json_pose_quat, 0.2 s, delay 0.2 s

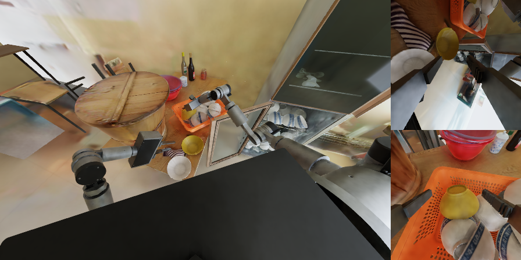R 756 -148 167, 67 29 -68, 42 -91 3, 91. L 436 30 210, 27 -71 -65, 23 -61 76, 43. Base. Head -16 54. Camera 142 -18 701, 57 -16 -80, -29 -96 -1
{"right": {"position": [0.756, -0.148, 0.167], "rotation": [0.075, -0.893, -0.202, -0.394], "gripper": 0.091}, "left": {"position": [0.436, 0.030, 0.210], "rotation": [0.412, 0.893, 0.165, 0.077], "gripper": 0.043}, "base": [0.000, 0.000, 0.000], "head": [-0.284, 0.936]}

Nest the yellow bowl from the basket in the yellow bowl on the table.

{"right": {"position": [0.778, -0.137, 0.131], "rotation": [0.034, -0.881, -0.249, -0.401], "gripper": 0.092}, "head": [-0.283, 0.934]}
